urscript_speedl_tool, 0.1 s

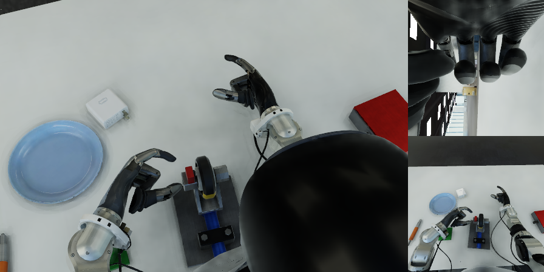R 34 631 487, -96 -17 22, -18 -19 -96, 84, tips -16 -42 138, -19 -145 130, 5 -76 88, 19 -80 85, 30 -85 75. L -47 580 270, 96 16 23, -23 1 97, 38, tips -4 71 136, -5 122 135, 7 79 84, 22 81 85, 36 82 77. Camera 714, 0 86 50, 100 0 0

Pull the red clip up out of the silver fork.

speedl(in_tool([0.000, 0.000, 0.000, 0.00, 0.00, 0.00]), a=5) # right
rq_move(0) # right
set_thumb([0.000, 0.000, 0.000]) # right
set_index([0.000, 0.000, 0.000]) # right
set_middle([0.000, 0.000, 0.000]) # right
set_ring([0.000, 0.000, 0.000]) # right
set_little([0.000, 0.000, 0.000]) # right
speedl(in_tool([0.005, 0.001, 0.025, 0.00, 0.00, 0.00]), a=5) # left
rq_move(147) # left
set_thumb([0.000, 0.000, 0.000]) # left
set_index([0.000, 0.000, 0.000]) # left
set_middle([0.000, 0.000, 0.000]) # left
set_ring([0.000, 0.000, 0.000]) # left
set_little([0.000, 0.000, 0.000]) # left
